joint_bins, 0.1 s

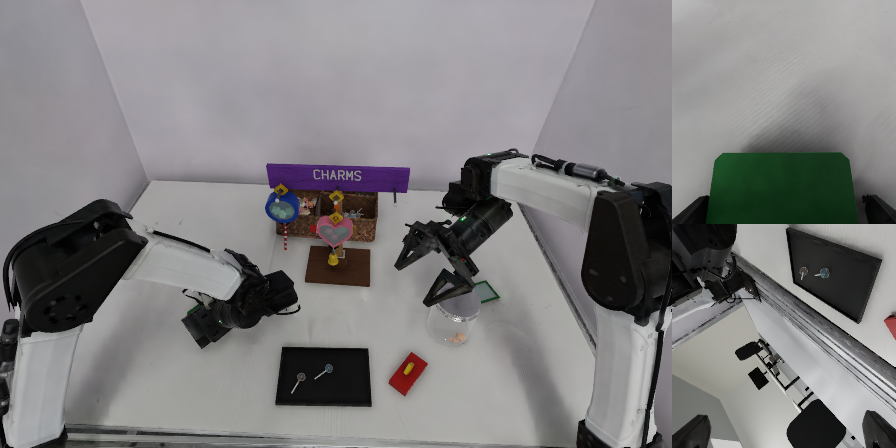R joints 21 116 96 -93 -58 2, 252 -150 197, -49 73 -48, -15 -61 -77, 89. L joints -49 119 69 -50 -45 -104, 298 238 24, 46 55 -70, 77 -64 0, 89. Camera -163 -11 691, 75 0 -67, 2 -100 2

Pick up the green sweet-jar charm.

128 128 128 128 128 128 245 125 126 131 120 128 125 246
